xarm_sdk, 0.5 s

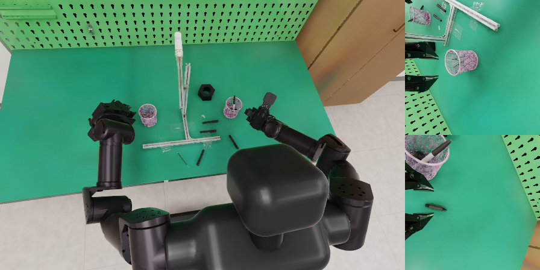R 581 -305 87, 61 -22 -76, -50 -85 -16, 39. L 574 318 205, 49 -37 -79, 75 65 16, 29. Camera 7 184 1154, 40 -17 -90, -15 -98 11
right.set_servo_cartesian([581.4, -304.7, 86.8, -168.4, -39.4, -38.0])
right.set_gripper_position(296)
left.set_servo_cartesian([574.3, 317.9, 204.6, 168.6, 36.6, 124.0])
left.set_gripper_position(218)

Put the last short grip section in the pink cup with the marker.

right.set_servo_cartesian([591.7, -309.9, 68.3, -180.0, -42.0, -23.3])
right.set_gripper_position(300)
left.set_servo_cartesian([574.4, 318.0, 204.8, 168.6, 36.7, 124.0])
left.set_gripper_position(224)
